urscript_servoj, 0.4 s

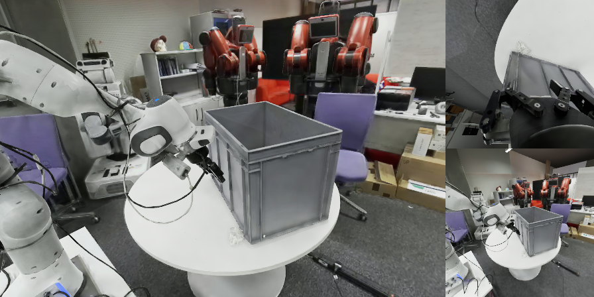R joints 10 -11 -37 -141 3 159 -21, 516 -246 318, 44 -11 -89, 18 98 -3, 87. Camera 57 -757 742, 64 65 -41, 68 -73 -7
servoj([0.1755, -0.1838, -0.6420, -2.4587, 0.0573, 2.7791, -0.3603])
rq_move(1)

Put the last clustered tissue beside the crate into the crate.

servoj([0.3130, -0.0143, -0.7517, -2.4776, 0.4790, 2.9212, -0.7227])
rq_move(0)
